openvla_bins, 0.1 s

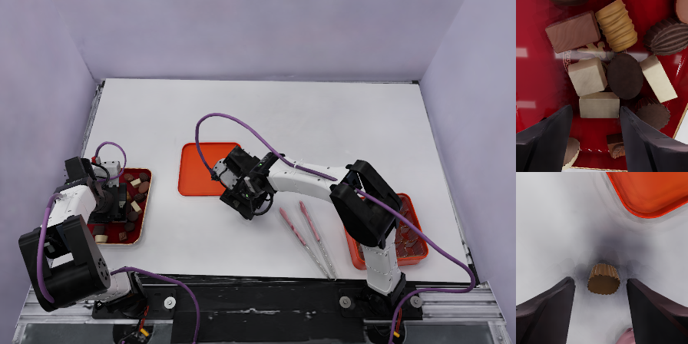R -23 98 1020, -31 33 89, 49 -75 45, 48. L -395 126 1006, -3 17 99, 100 -7 4, 45. Camera 951, 0 -52 -86

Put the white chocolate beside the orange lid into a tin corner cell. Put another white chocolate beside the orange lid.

128 128 128 128 128 128 61 128 128 128 128 128 128 132
